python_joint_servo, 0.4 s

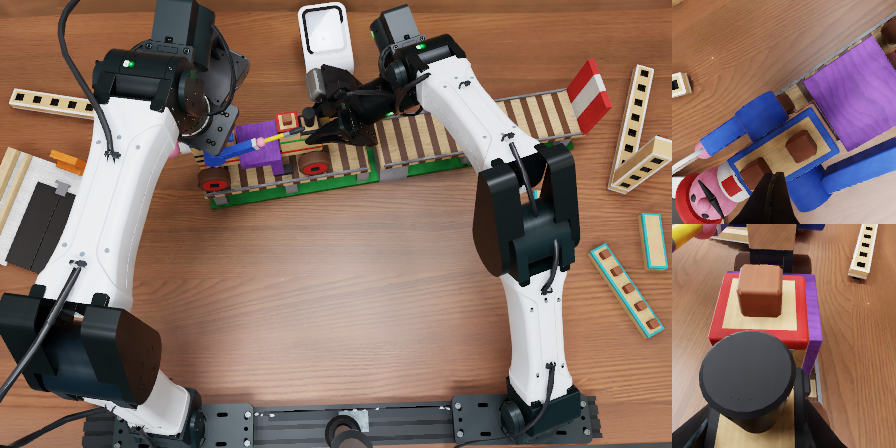R joints 19 134 113 -55 -59 -72, 423 51 147, -14 85 -50, 99 15 -1, 31. L joints -9 101 97 -68 -5 17, 393 195 226, 34 2 -94, -42 -89 -17, 0. Camera 22 33 910, 31 -2 -95, -3 -100 1
right.servo_j([0.339, 2.340, 1.977, -0.967, -1.022, -1.253])
right.gripper.move(0.031)
left.servo_j([-0.153, 1.756, 1.700, -1.193, -0.084, 0.300])
left.gripper.move(0.000)

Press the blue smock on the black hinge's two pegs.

right.servo_j([0.347, 2.341, 1.978, -0.959, -1.019, -1.249])
right.gripper.move(0.025)
left.servo_j([-0.153, 1.746, 1.697, -1.191, -0.089, 0.305])
